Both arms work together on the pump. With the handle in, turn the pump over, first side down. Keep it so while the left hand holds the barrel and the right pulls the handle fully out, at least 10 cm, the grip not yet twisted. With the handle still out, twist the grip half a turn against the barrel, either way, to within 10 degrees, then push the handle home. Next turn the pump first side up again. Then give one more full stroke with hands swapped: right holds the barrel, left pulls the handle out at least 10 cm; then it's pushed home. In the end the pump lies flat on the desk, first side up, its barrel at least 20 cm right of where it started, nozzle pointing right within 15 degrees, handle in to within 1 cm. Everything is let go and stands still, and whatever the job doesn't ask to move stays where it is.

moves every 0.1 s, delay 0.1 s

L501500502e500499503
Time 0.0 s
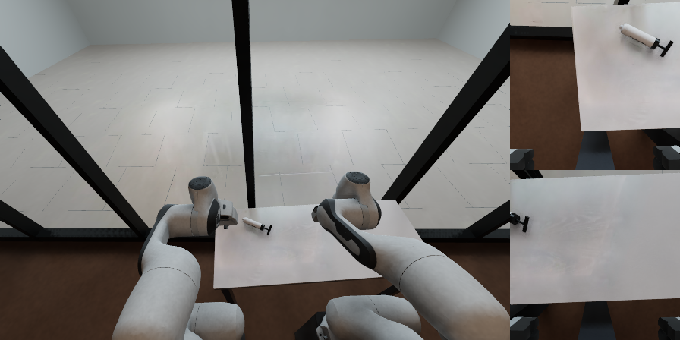C546 R579699359500600500600500502079e582613244 L455698355500600499600500504079e458612241

L503501506499498498500e500496510
L507503514497495496500e499491523
L510505522495492494500e499487537
L513507529494491493500e499486547
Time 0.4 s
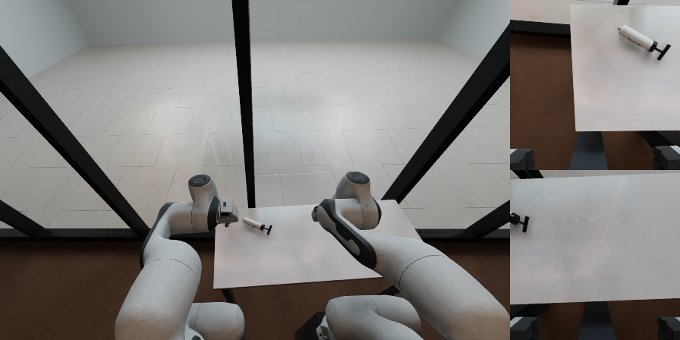C546 R579699359500600500600500502078e582613244 L457700360505600496599495512078e458610249

L515510533493489492500e499488553
L517515538492487492500e499490561
L519521542491486492500e500495568
L520527545490484491500e501501573
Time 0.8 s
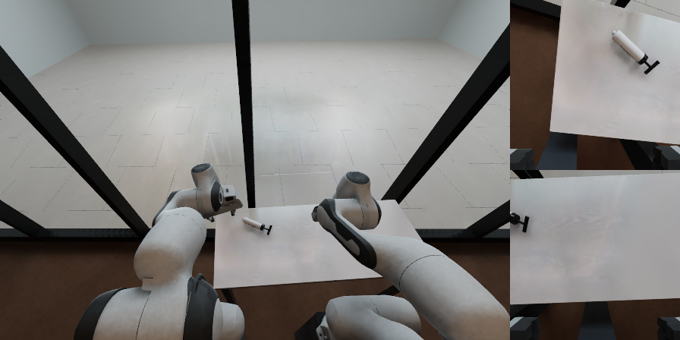C546 R579699359500600500600500502078e582613244 L462705372517598488595487529078e457606269

L521534546489483491500e501508576
L521541546488483492500e502516577
L521547545488483492500e503523575
L521551542488483493500e503530571
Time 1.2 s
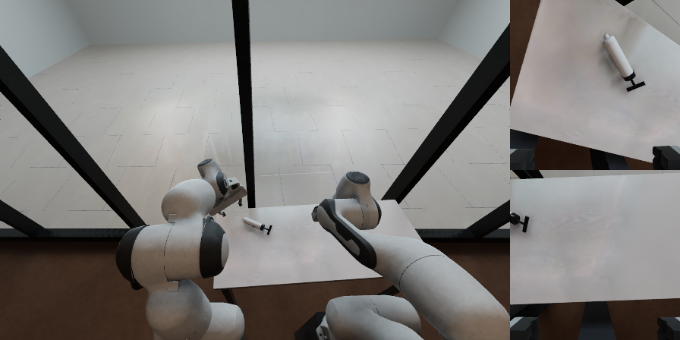C546 R579699359500600500600500502078e582613244 L471721391534592479582482555078e457611299

L519555537487483494500e504536566
L519558533487483495500e504540560
L518558527488484495500e505543553
L515556522490486496500e505543544
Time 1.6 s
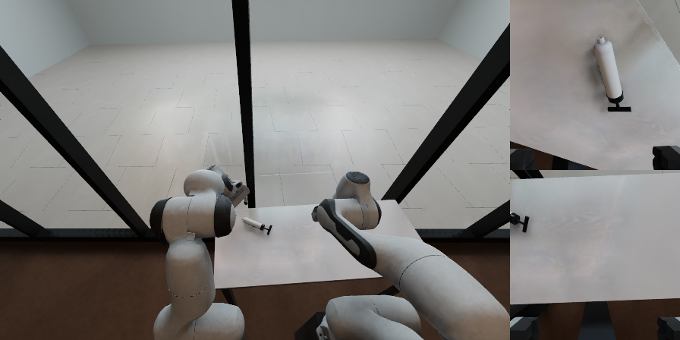C546 R579699359500600500600500502078e582613244 L479749406550582472560490579078e457628328

L513552517491487497500e504541536
L511546513491489498500e504538529
L509538509493491498500e503532522
L506527506495494498500e503524515
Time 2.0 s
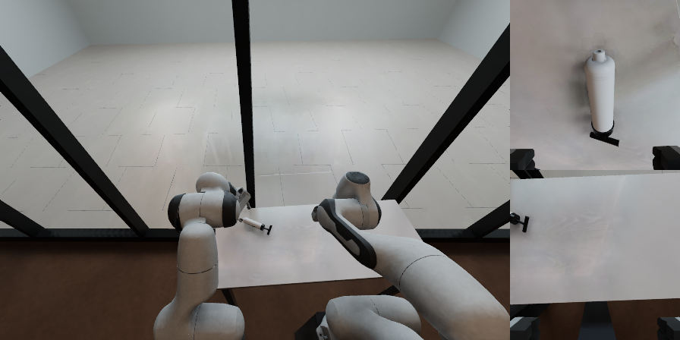C546 R579699359500600500600500502078e582613244 L483767411557577471547498588078e458642341

L503515503497497499500e502513508
L501504502e501505503
L501499502
hold
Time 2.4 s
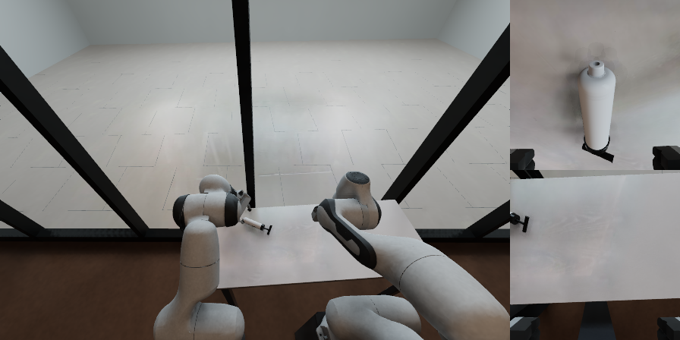C546 R579699359500600500600500502078e582613244 L484773412559575471543500590078e459648344

hold
hold
L503509499500500500494
L506517499500500500494
L505528500501500500487
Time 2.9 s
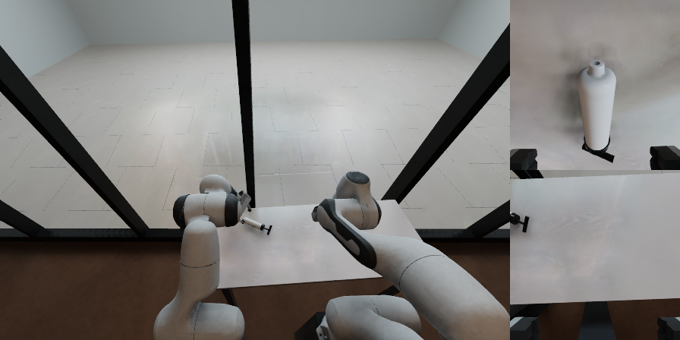C546 R579699359500600500600500502078e582613244 L485776412559575471543501590068e459650346

L503532502501500500488
L500528502500500500490
L501522502500500499505
L501512502
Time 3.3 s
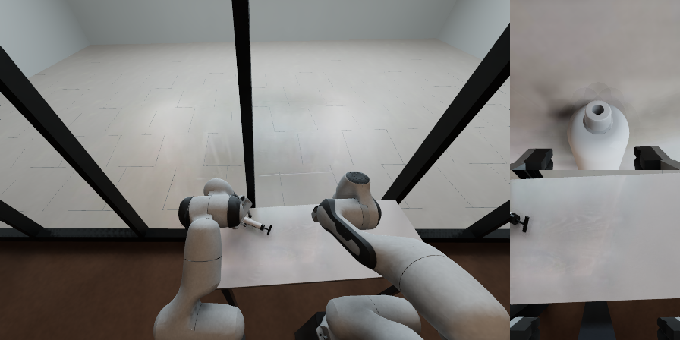C546 R579699359500600500600500502078e582613244 L486787412559575470544501590054e459657349

L501508502
L500503502501499500494
L501501501501499500494
L501500500500500500487
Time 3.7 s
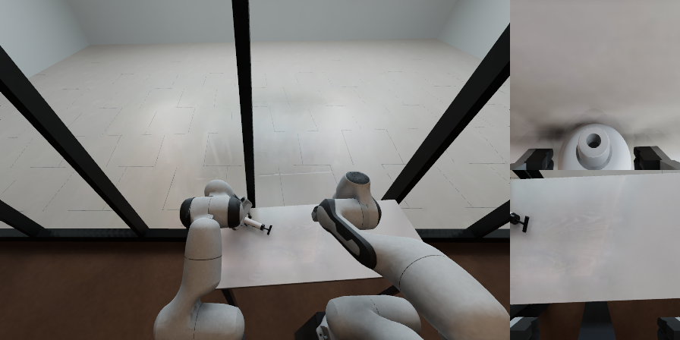C546 R579699359500600500600500502078e582613244 L486789412559575471543501590043e459659350

L501500500500500500487
L500500500500500500494
L500500500500500500487
L500500500500500500487
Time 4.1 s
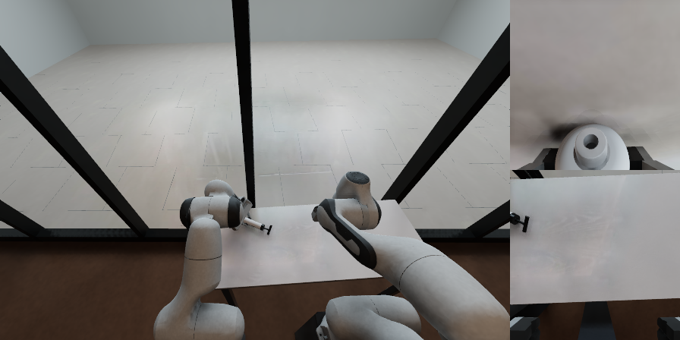C546 R579699359500600500600500502078e582613244 L486789412559575471543501590035e459659350

L500500500500500500487
L500500500500500500494
L500500500500500500494
L500496500500500500494
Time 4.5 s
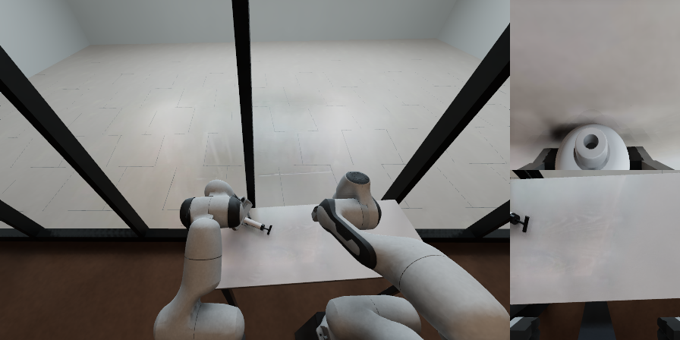C546 R579699359500600500600500502078e582613244 L486789412559575471543501590034e459659350

L500492499500500500504
L500482494497499502500
L500476488493499503500
L500474484487498506500
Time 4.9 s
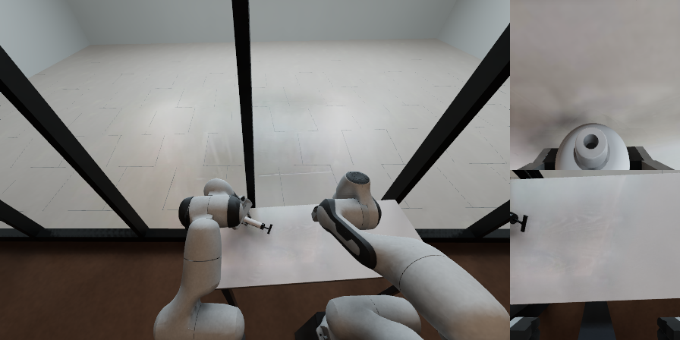C546 R579699359500600500600500502078e582613244 L486783410558575468542506590034e460655348

L499477482484497508500
L499480481483498509500
L500480480483498508500
L500480480483498508500
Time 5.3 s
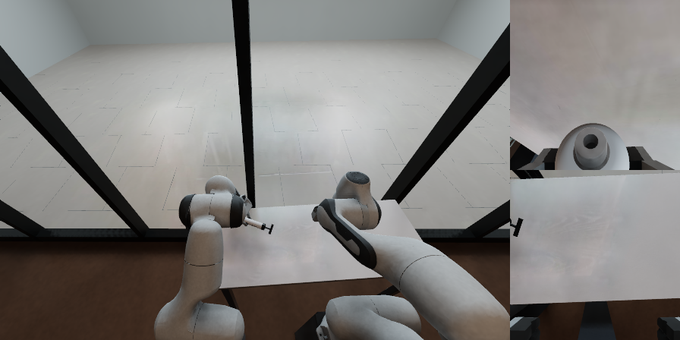C546 R579699359500600500600500502078e582613244 L486774402551571452536533587034e463649345

L500480481483497508500
L500479482482497508500
L500479482482497507500
L500480483483498506500
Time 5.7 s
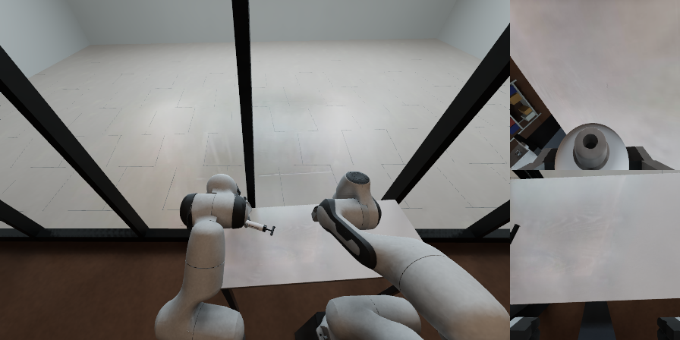C546 R579699359500600500600500502078e582613244 L487767394547563438528556578034e464647344

L501481484483498506500
L501480485482497507500
L501480487482497506500
R499501502500499503494 L501481487483497505500
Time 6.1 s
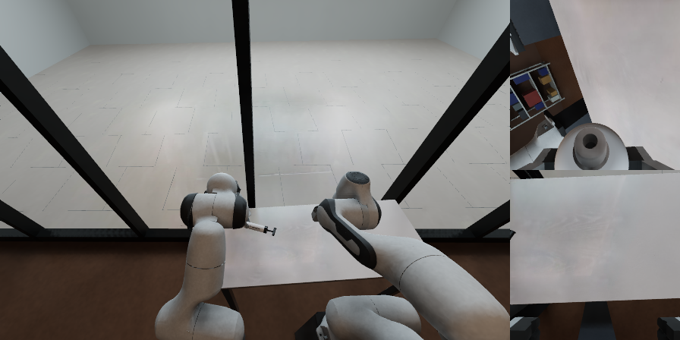C546 R579699359500600500600500502078e582613245 L488757386545546424517579558034e465647344

R497502503501499505494 L502482488483497505500
R494504508502498510487 L502481490482497505500
R491506510502496513487 L502481492481497505500
R490508513502496515487 L502482493482497505500
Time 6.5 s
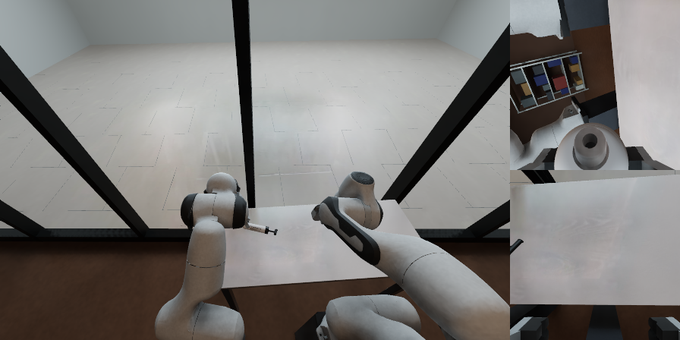C546 R576700362487599501599513506049e585612247 L488749381546528416509593535034e464649345

R489508515502497514496 L503482493482496504500
R487508516502497514500 L503481494482496504500
R487508515502496515500 L502482496482496504500
R488508515503496515508 L502483497482497503500
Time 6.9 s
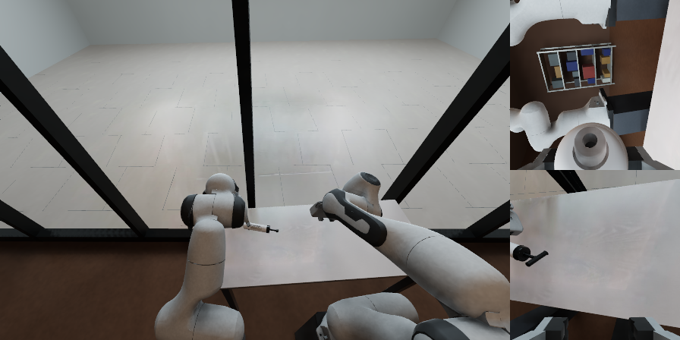C546 R571704367466594502594533511043e589609255 L489741378550507413501600509034e463653347

R488507514503497514505 L503483497481497503500
R486508514503497514500 L503485498481496503500
R486508514502496514500 L502485499482496503500
R487508514502496514500 L502485499482496502500
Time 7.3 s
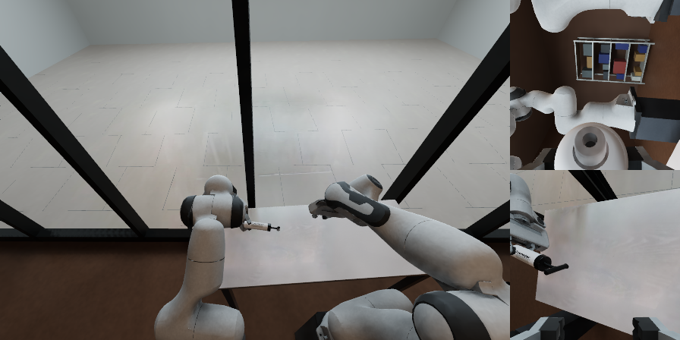C546 R566707372450586503585549516045e592608264 L490735376553488416497599484034e461656348

R487507514502496515500 L503484500482496502500
R486507513503497515500 L503486500481496502500
R486508513503497515500 L502487501481496502500
R485508512503496514500 L502488501481496502500
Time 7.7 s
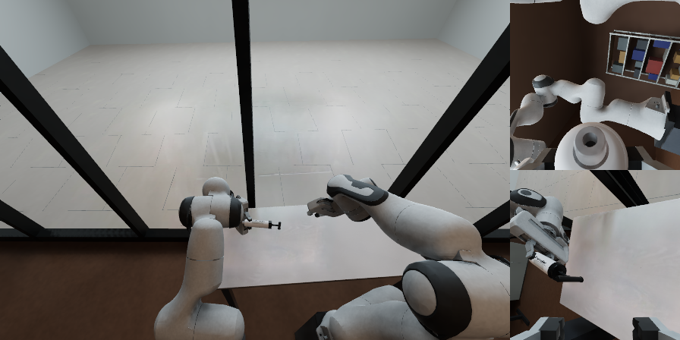C546 R560710377430572502570568523045e592607277 L491728376558464427496589454034e459658349

R485507512502496514500 L502488501481496502500
R485507511502497514500 L502488501481496501500
R484508510503497515500 L502489502481496501500
R484508509503496514500 L502491503481496501500
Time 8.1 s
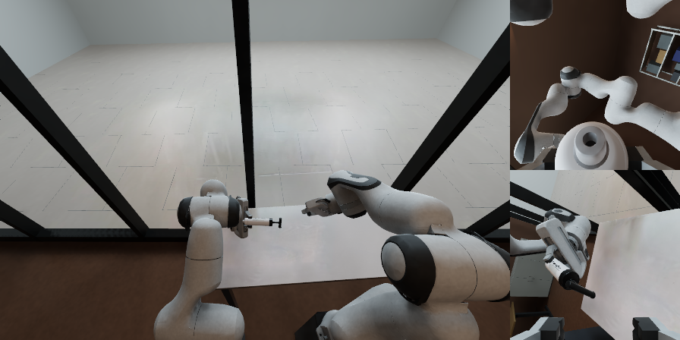C546 R554713380418557500555579528045e588607288 L492724376562449440497574433034e458659350

R484508509502496514500 L502491503482495501500
R484507509502497514500 L502491502481495501500
R484507508503497514500 L501491502481496501500
R485506506503497514500 L501492503482496500500
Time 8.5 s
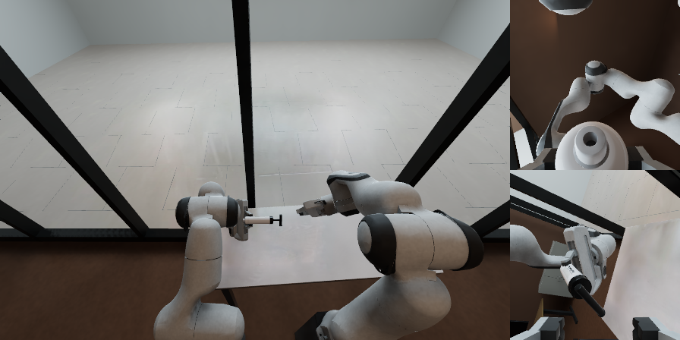C546 R545716383407537496534588533045e581610303 L493720377565434463501549413034e456658349

R487505505502497512500 L501494503484496500500
R492504503501498508500 L501495502489497500500
R493502502501498508500 L501495501490497500500
R493501502502498509500 L501496503489498499500
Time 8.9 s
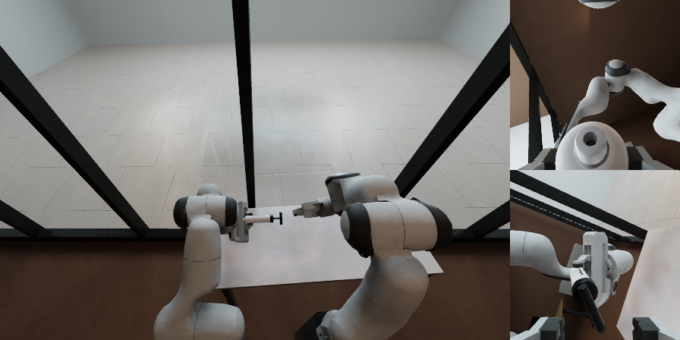C546 R541718384403523493519592535045e577614312 L493719377566428478504532405035e455656348

R494504502502498509500 L501497502488497499500
R496504502501499505500 L500498501493497500500
R495500502501498508500 L500496502490497500500
R495499501502497512500 L500496503484497499500
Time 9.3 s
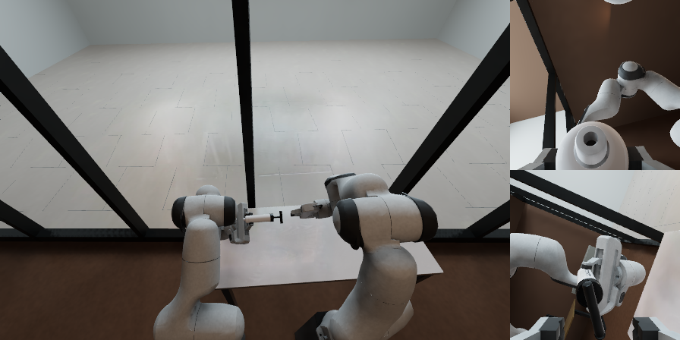C546 R538718384401512491508592538045e575617319 L493718378565425491507518402035e454654348

R497503501501498509500 L500498502488496499500
R499505502501499505500 L501499501492497500500
R497497502502499505500 L500497504493499500500
R498498501501499504500 L500499502494498500500
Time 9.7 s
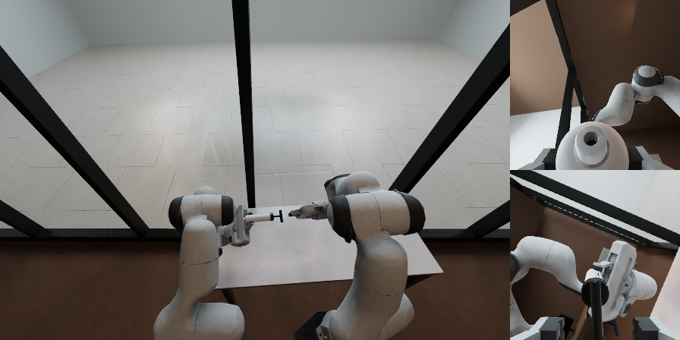C546 R537719384401502488497592539045e574620323 L493717378564424504510503401035e453652347

R501503501
hold
hold
hold
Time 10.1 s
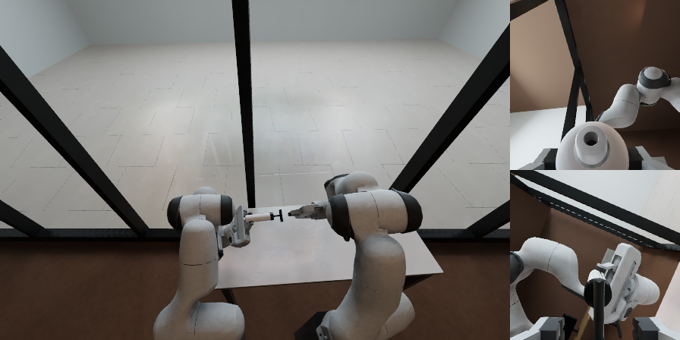C546 R537719384401500488495592539045e574621325 L493717378564424508511499401035e453651346

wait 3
R490501498499500500494
R480503497499500500494
R472503497499501500493
R473502497499501500500
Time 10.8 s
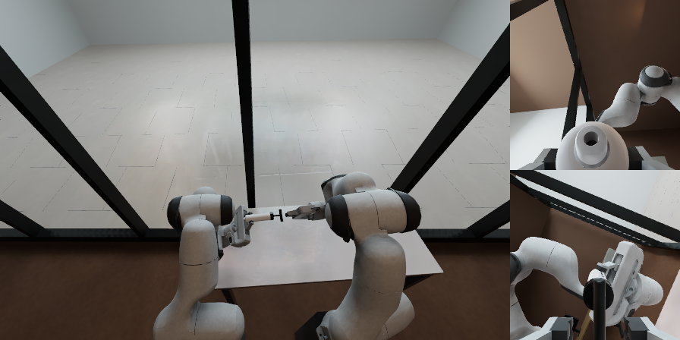C546 R530720383401499488494592538036e572621324 L493717379564424508512500401035e453651346

R482500498
R490500499499501500500
R497499500499501500494
R499500500500501500494
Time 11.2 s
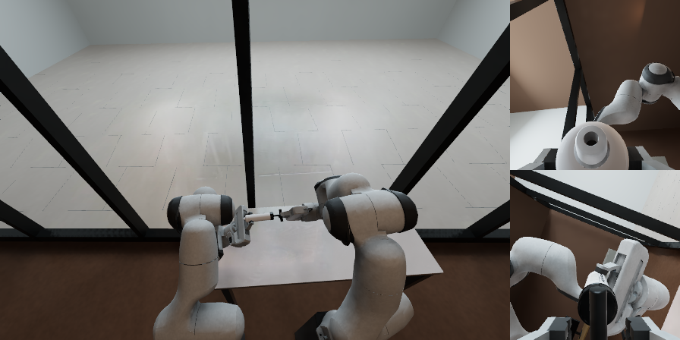C546 R525720382401499488494593537033e571621323 L493717379564424508512500401035e453651346

R499500500500500500487
R499500500500500500487
R500500500500500500488
R500501500500500500493
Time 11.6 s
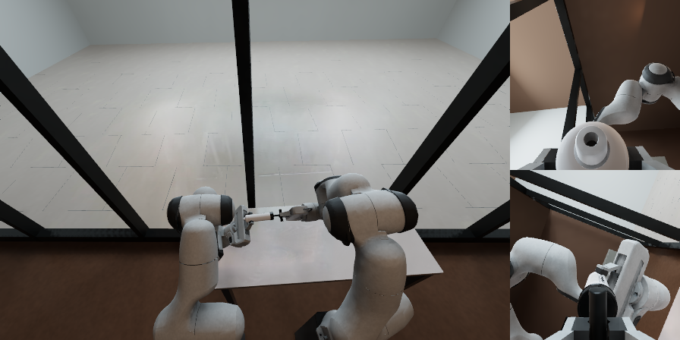C546 R525720382401498488494593537011e571621323 L493717379564424508512500401035e453651346

R500500500500500500495
R500500500500500500495
R509501501500500500504
R518501501
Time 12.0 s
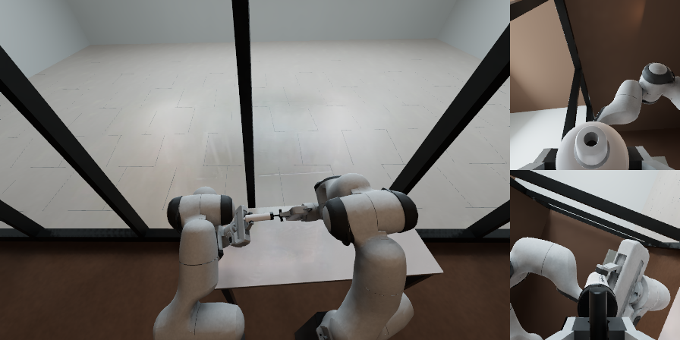C546 R526720382401499488494593537010e572621324 L493717379564424508512500401035e453651346

R531501502
R536500503
R530500502
R524500502
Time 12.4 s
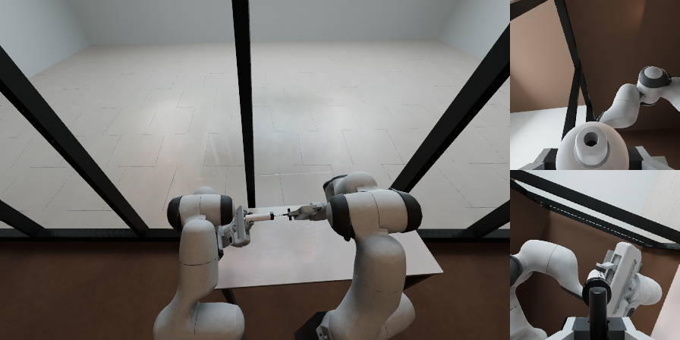C546 R537720384401499489495593536010e574622325 L493717379564424508512500401035e453651346

R519501501
R519501501
R516501500
R509501500
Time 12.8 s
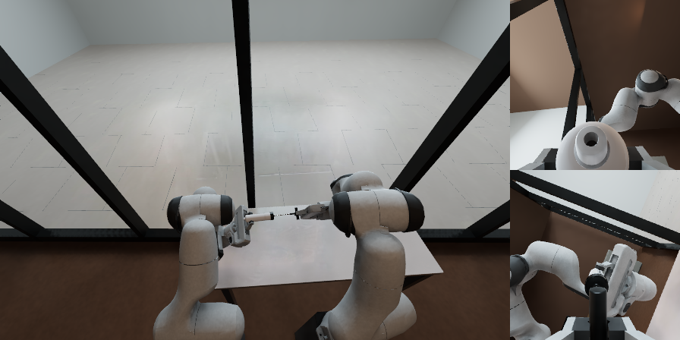C546 R545720385401498489494593536010e577623327 L493717379564424508512500401035e453651346

R507500500
R508500500
R510501500
R510501500
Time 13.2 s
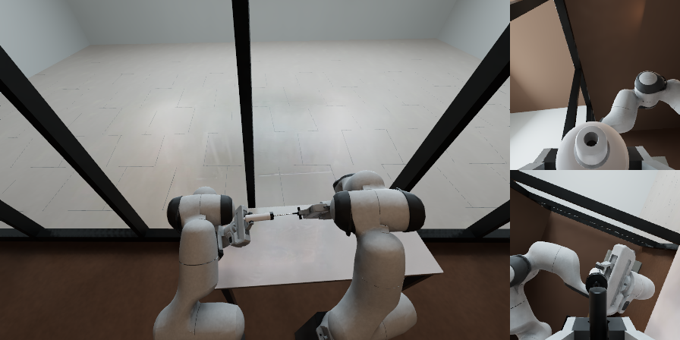C546 R549720385401498489494593536010e578623328 L493717379564424508512500401035e453651346

R508501500
R507501499
R506501499
R504501499
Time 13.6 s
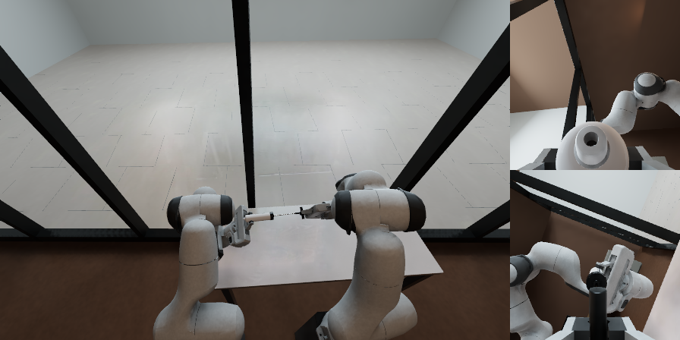C546 R551720385401498489494593536010e579624329 L493717379564424508512500401035e453651346

R502501499
R502500499482500498500
R502500499464499497500
R502500500455499496500
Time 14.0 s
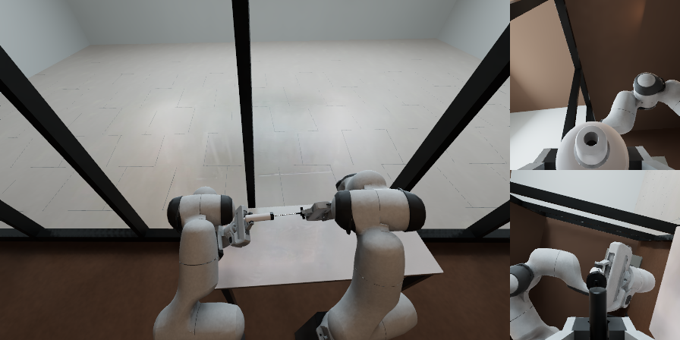C546 R552720385401498489496598517010e579624329 L493717379564424508512499401035e453651346

R501500500452499496500
R501500500470500498500
R501500500469500497500
R501500500455499496500
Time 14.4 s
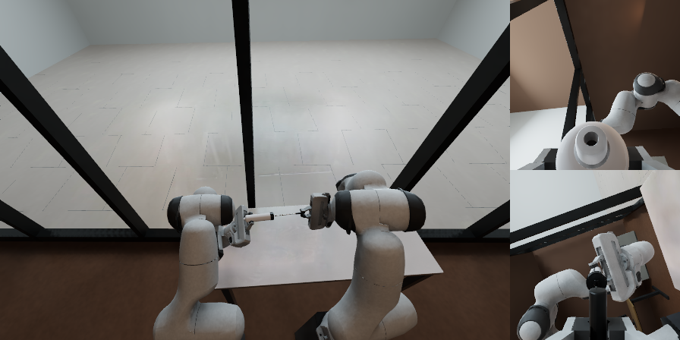C546 R552720385401498489504588452010e579624329 L493717378564424508512500401035e453651346

R501499500470499497500
R501499500469499497500
R502500499455500496500
R502500499471500498500
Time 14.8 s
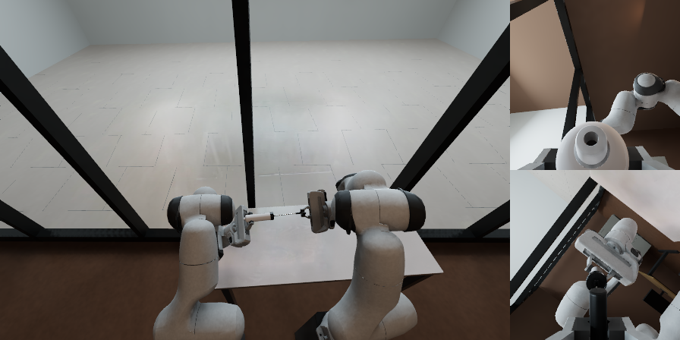C546 R552720385401499489509553416010e579624329 L493717379564424508512500401035e453651346

R502500500469500498500
R502500500454500496500
R502499500469500497500
R502499500468500497500
